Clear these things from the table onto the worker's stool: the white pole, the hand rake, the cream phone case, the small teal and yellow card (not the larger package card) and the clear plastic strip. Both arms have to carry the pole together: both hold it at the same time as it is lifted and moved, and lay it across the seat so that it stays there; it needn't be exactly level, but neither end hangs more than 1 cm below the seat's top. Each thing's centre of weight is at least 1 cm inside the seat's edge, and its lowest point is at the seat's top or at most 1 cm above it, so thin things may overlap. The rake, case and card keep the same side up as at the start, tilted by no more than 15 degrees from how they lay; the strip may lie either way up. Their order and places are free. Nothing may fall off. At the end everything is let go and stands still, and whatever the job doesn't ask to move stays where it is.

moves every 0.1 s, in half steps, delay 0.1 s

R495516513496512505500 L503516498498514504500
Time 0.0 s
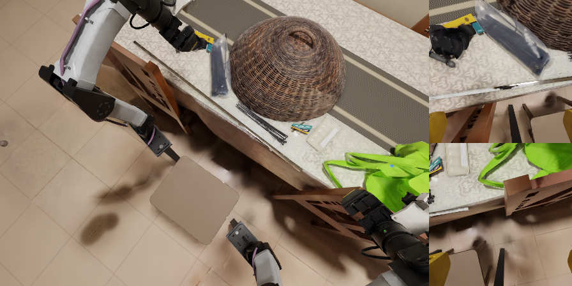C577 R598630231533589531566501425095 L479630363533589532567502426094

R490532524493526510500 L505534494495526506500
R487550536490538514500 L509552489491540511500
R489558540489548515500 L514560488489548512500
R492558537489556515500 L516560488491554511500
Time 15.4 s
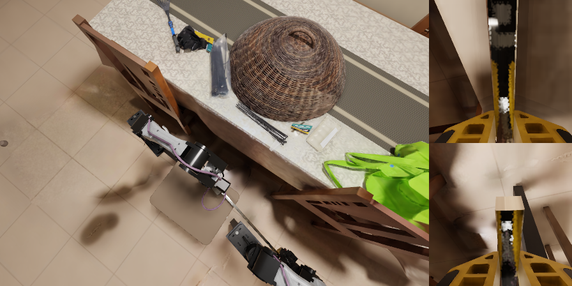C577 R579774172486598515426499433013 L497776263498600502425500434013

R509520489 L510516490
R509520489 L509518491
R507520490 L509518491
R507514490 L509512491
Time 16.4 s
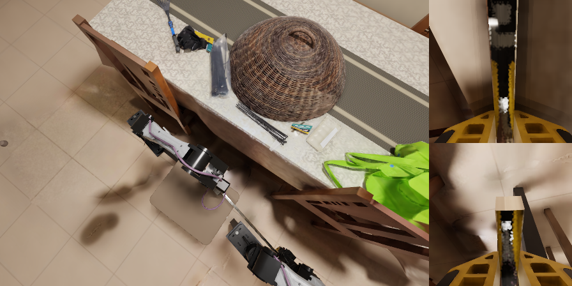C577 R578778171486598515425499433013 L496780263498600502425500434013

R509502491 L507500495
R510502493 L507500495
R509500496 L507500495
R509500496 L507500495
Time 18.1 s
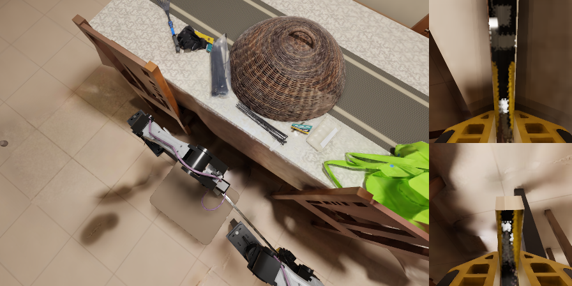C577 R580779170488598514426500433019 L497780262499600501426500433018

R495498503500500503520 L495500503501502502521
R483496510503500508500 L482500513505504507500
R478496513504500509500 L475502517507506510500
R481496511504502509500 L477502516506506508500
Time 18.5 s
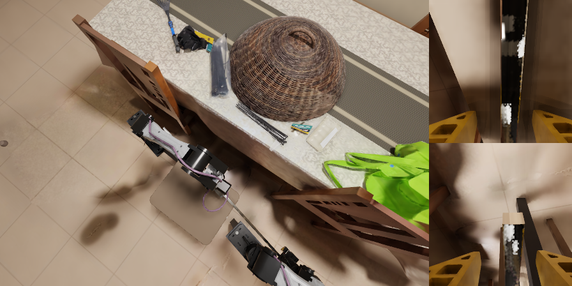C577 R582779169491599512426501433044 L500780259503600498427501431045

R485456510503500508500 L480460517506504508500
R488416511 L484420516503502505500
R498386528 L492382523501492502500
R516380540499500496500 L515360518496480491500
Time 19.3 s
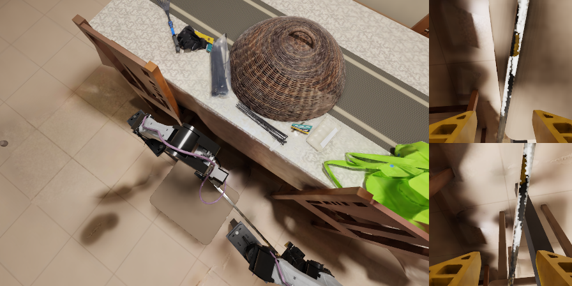C577 R580754181488599511430499428044 L493755271499600500438500421045

R509444579508512497500 L498424553499458491500
R508446577508512497500 L501426550499460491500
R506444581508510497500 L502426555500458490500
R505444580508510497500 L502426558500458490500
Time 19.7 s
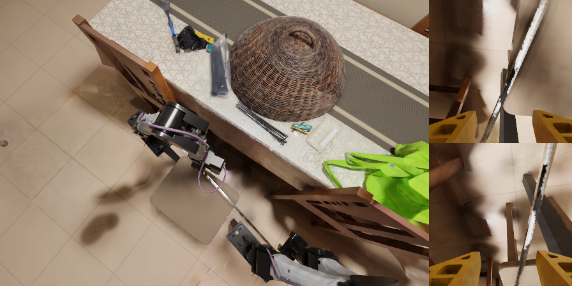C577 R581745193490599512431502427044 L490744281501600500456500410045

R502442579507510500500 L495426559501458492500
R500442576507512500500 L492428562503458493500
R497440576507512503500 L491428563503458493500
R493438573507512503500 L486428564504460495500
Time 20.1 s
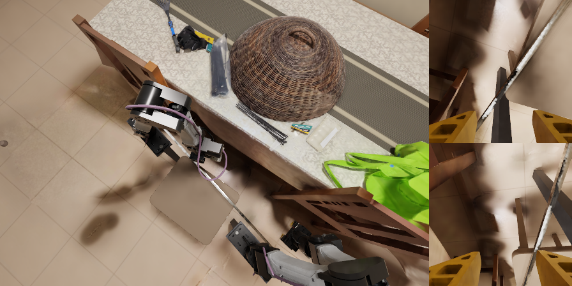C577 R583736205493599513432505427044 L489733290504600499476500403045

R489438571505510504500 L483428566505460497500
R492436572507510503500 L480430565507460495500
R496436574506510501500 L477432568506460498500
R498434573506510501500 L474434570507460500500
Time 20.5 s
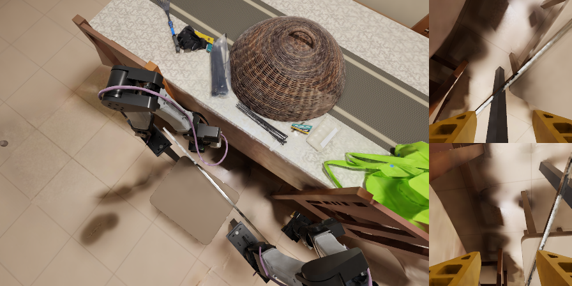C577 R581726215494599515432507427044 L487722299508600499496500400045

R496424584506510501506 L473426583507456500500
R495414594506510501506 L471416594507452500500
R495406604506508498505 L475410606507450500500
R496406606504510499500 L482408610509452499500
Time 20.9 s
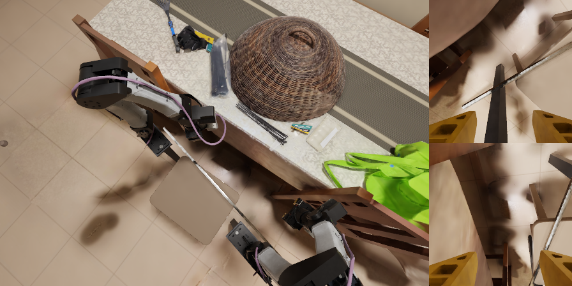C577 R581715229496599517433510426050 L484711312509600502522500402045

R496420596503510500500 L488422601509462499500
R498434584501510502500 L489434591507470500500
R502446572501508502500 L489444581507478500500
R508456573500504500500 L494446585508478497500
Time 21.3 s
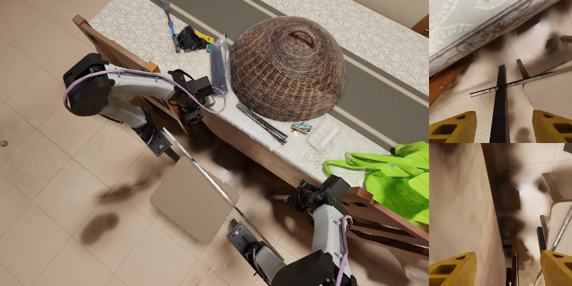C577 R581703245498598520434514426051 L482701328508599506546501411045

R511462578 L498448587508478497500
R514466583499500498500 L502450589508478497500
R518468585500498497500 L502456589508478497500
R521470585500496497500 L499458592508478494500
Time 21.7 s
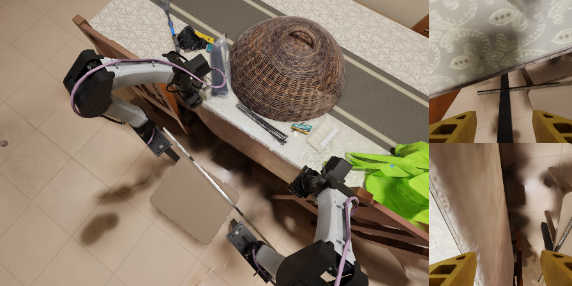C577 R582697257497598520435514425051 L481695341508599508559502419045

R521474585500494497500 L496458591508478494500
R523476589500492497500 L495460594508476494505
R523478589500492497500 L495462594508474494505
R525480588500490497500 L493464593508474494500
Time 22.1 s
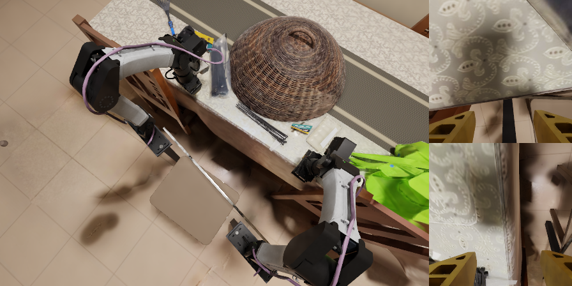C577 R586693271497598521438515423051 L479691355507599510571502430048

R527480586502488499500 L491466595510472493500
R527480586500486500500 L488466597511472495500
R526482585500486500500 L486468595511470495500
R521484585500482500500 L483470598511468495500
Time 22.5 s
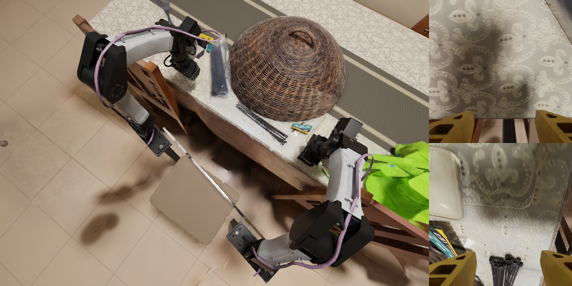C577 R591690285497598521442516420051 L476688368507599513581502441049

R517486583500482500500 L480470600513464494500
R518486581498480501500 L478472597513464494500
R511490568500482503500 L476472598513462494500
R505494553498484504500 L476474601514462495500
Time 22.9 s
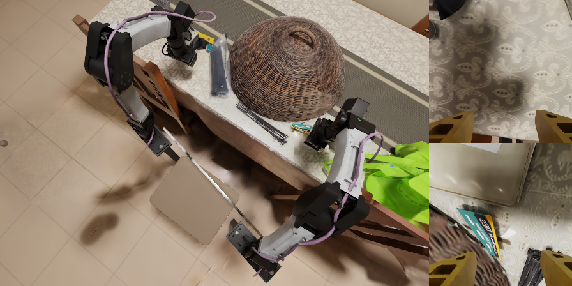C577 R597687299497597523448518416051 L473686382506599516590502456049

R499498540496486505500 L474474602514460495500
R494500526498490504500 L473474600514460495500
R489504515498492504500 L469474598513460498500
R485506506498494504500 L467474599514460500500
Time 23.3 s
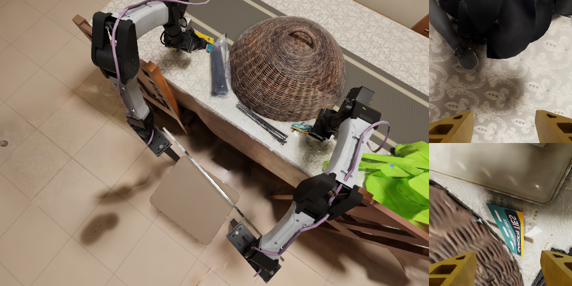C577 R599685305497598522452518414051 L469685396505598519596500473049

R487504509 L463474600514458500500
R492504516 L462476598513458501500
R493504517 L459476598514458502500
R494504516 L460476597514458502500
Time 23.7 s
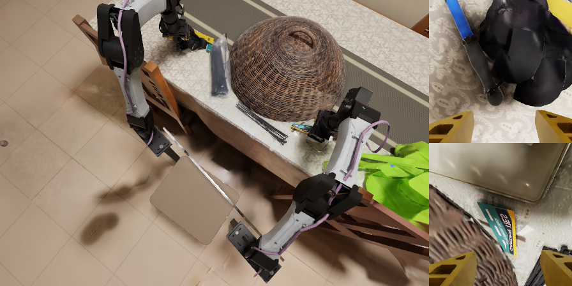C577 R598686304495598520453515413051 L465684410503597523600499492049

R497504510 L462478588512460504500
R499500506 L467478567511468502500
R502498503 L469480556510472503500
R502498503 L472480547508474504500
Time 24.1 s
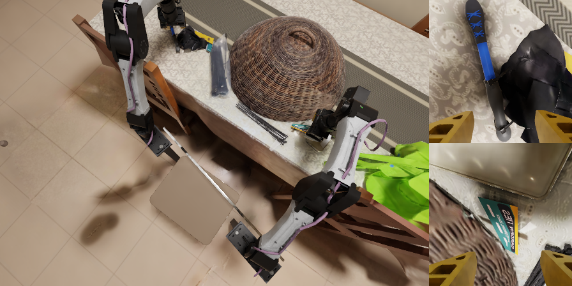C577 R597686305494598520454515412051 L461684422499596527600499508049

R504498502 L474480550510476503500
R504498502 L473482546511478505500
L475482537508480504500
L475482535508482504500
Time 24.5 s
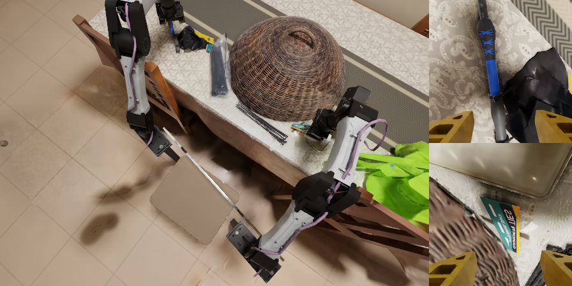C577 R597686305494598521454516413051 L459683427496596527599499517049

L478482535508484504500
L478482531508486504500
L478484531509486506500
L479484529509486506500
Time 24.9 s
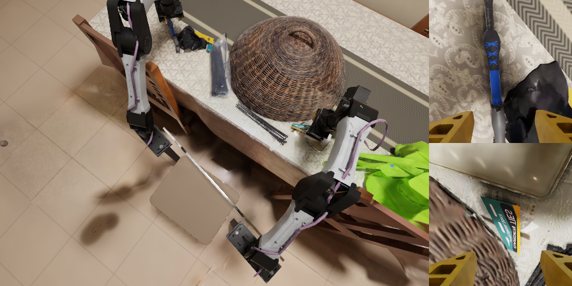C577 R597686306495598521454516413051 L458683431495596528598499522049

L481484525508490504500
L483484522508492504500
L484484516508492504500
L484482516508494504500
